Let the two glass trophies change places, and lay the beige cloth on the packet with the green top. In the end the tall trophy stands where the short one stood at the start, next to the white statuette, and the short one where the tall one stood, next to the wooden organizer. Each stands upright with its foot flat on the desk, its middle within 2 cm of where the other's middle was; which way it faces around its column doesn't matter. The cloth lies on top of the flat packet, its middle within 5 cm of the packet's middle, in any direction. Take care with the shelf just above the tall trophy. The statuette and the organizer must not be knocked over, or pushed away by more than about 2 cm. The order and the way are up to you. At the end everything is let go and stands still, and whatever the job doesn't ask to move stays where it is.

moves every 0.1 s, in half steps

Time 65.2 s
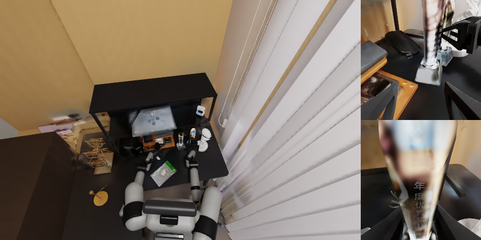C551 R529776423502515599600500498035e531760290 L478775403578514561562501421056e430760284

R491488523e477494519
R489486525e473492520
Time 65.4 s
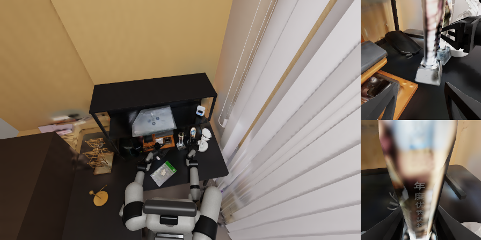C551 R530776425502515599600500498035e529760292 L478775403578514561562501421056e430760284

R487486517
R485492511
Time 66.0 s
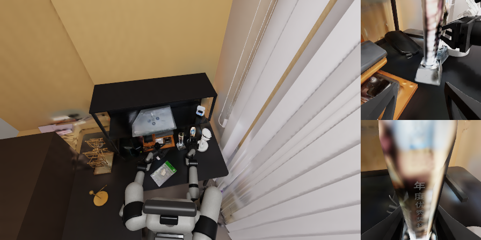C551 R530776427502514599600500498035e527759293 L478775403578514561562501421056e430760284

R488504503
R486504501
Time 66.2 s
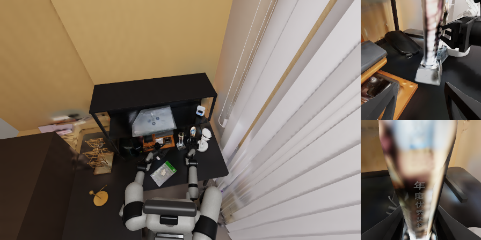C551 R530776427503513599600500497035e526759294 L478775403578514561562501421056e430760284

R488504499
R488504499
R488504499
R488504499
R490504501
R492504498
R492504498
R494504498
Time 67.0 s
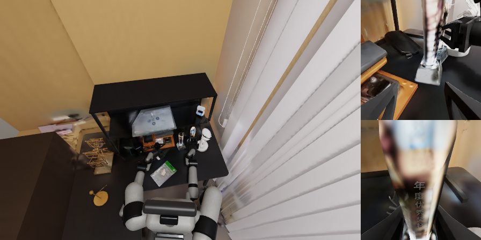C551 R529776427502513599600500498035e526759294 L478775403578514561562501421056e430760284

R494504500
R496504500
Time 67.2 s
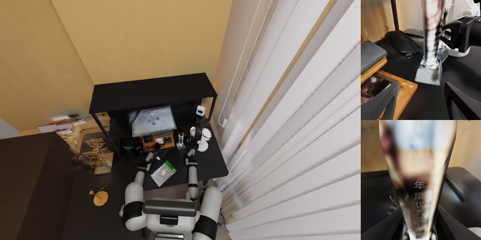C551 R529776427502513599600500498035e526759294 L478775403578514561562501421056e430760284

R496504500
R498504500
hold
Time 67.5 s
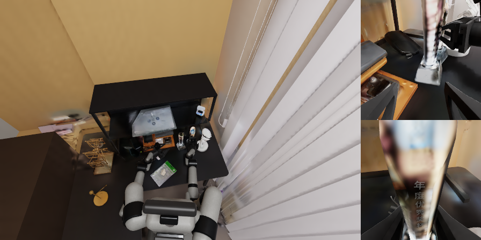C551 R529776427502513599600500498035e526759294 L478775403578514561562501421056e430760284

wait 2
R500502500498500500523
R500502500498500500523
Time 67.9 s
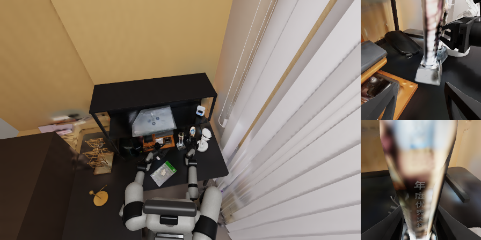C551 R528776427502513599600500498044e526759294 L478775403578514561562501421056e430760284

R500502500500500500521
R504504498
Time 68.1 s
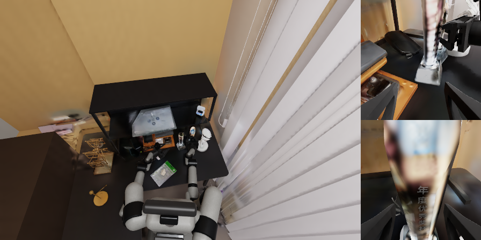C551 R528776428502513599600500498056e526759294 L478775403578514561562501421056e430760284

R504506498
R504506498
R504506498
R502504474
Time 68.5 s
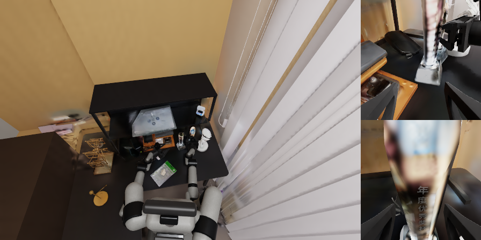C551 R528775427502512599600500498057e526759293 L478775403578514561562501421056e430760284

R501502450
R498506430
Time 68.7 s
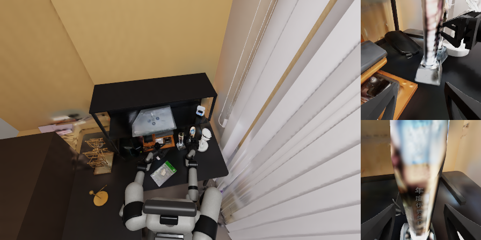C551 R529772424502511599600500498057e526761290 L478775403578514561562501421056e430760284

R497512422
R500508426
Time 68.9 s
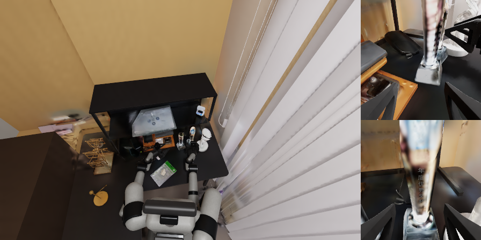C551 R528773415501512599600500499057e526763281 L478775403578514561562501421056e430760284

R499506456
R500502466
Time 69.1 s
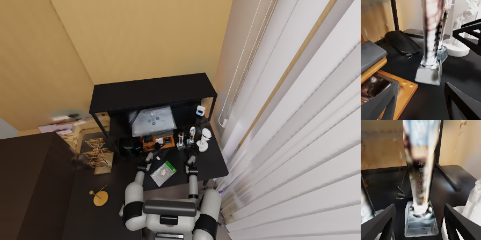C551 R528773411501512599600500499057e526764277 L478775403578514561562501421056e430760284

R500496464
R500492462
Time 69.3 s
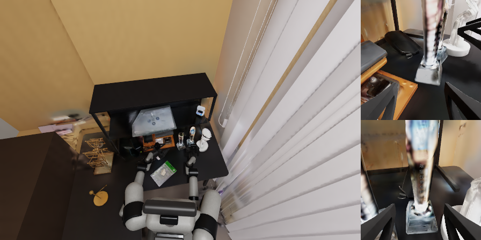C551 R528771408501512599600501499057e526764274 L478775403578514561562501421056e430760284

R500502466
R500502472e492502474
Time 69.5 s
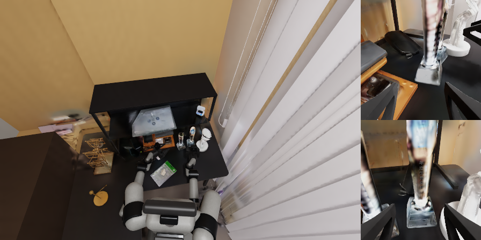C551 R528770406501512599600501499057e527764271 L478775403578514561562501421056e430760284

R501500478e493500480
R501502482
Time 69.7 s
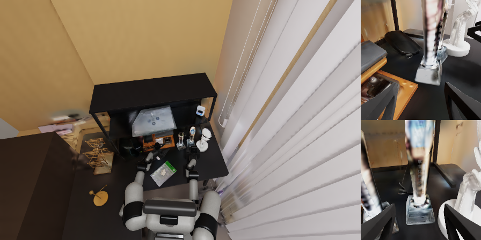C551 R528770403502512599600501498057e526764269 L478775403578514561562501421056e430760284

R497500486
R497500486
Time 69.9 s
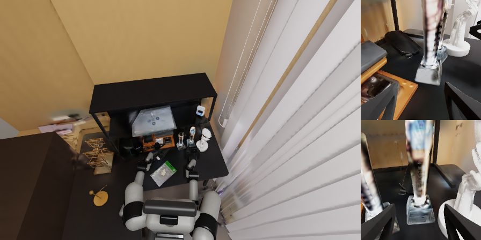C551 R528769402502512599600501498057e526764268 L478775403578514561562501421056e430760284

R497504484
R497504484
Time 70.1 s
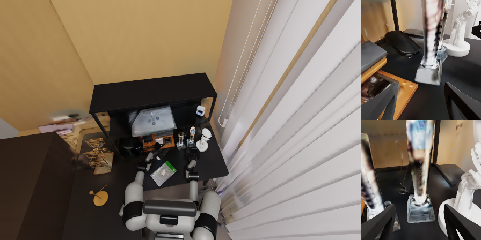C551 R528769401502512599600501498057e526764267 L478775403578514561562501421056e430760284

R499504488
R500504494
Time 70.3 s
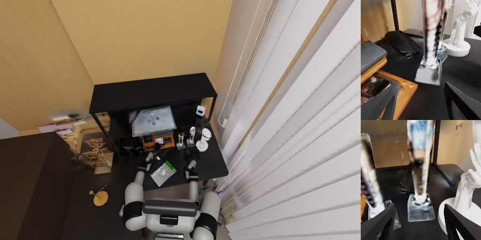C551 R528769401501512599600501498057e526764266 L478775403578514561562501421056e430760284

R500506496
R500506496
R500506496
R500506496
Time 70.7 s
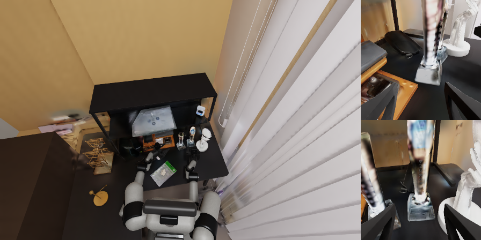C551 R528769400501512599600501498057e526764266 L478775403578514561562501421056e430760284

R500504498
hold
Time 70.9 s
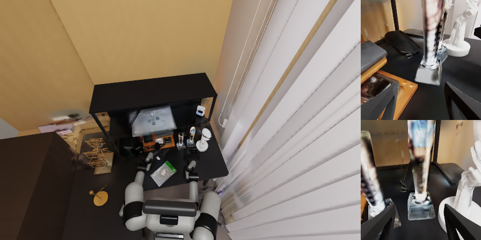C551 R528769400501513599600501499057e526764266 L478775403578514561562501421056e430760284

hold
hold
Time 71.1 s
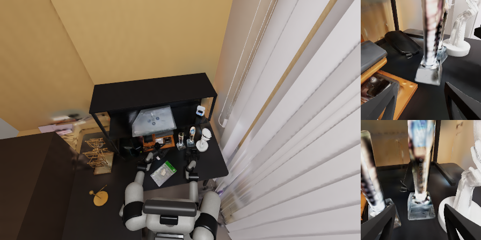C551 R528769400501513599600501499057e526764266 L478775403578514561562501421056e430760284

hold
hold
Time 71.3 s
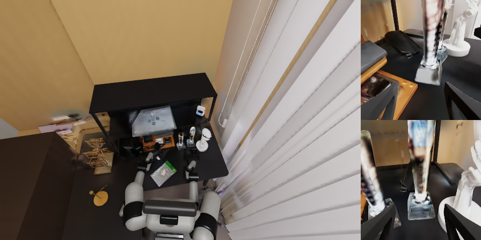C551 R528769400501513599600501499057e526764266 L478775403578514561562501421056e430760284

hold
hold
